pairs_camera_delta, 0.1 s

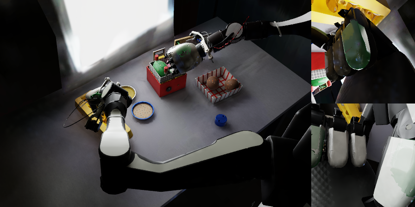R 80 -143 1122, -11 44 89, 87 -38 30, 17, tips 37 93 77, 40 49 81, 23 72 13, 39 70 2, 56 70 -11. L -134 45 1054, 53 43 73, -63 -37 68, 0, tips 26 -86 71, 23 -59 74, 15 -74 14, 32 -74 2, 48 -75 -9. Camera 959, 0 -63 -78

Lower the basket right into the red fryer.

R: position x=+0 y=+3 z=+9 rotation rx=+0.3 ry=+0.5 rz=+0.3 grip=-17 thumb thumb_x=+0 thumb_y=+0 thumb_z=+0 index index_x=+0 index_y=+0 index_z=+0 | L: position x=+0 y=+0 z=+0 rotation rx=-0.1 ry=+0.0 rz=-0.1
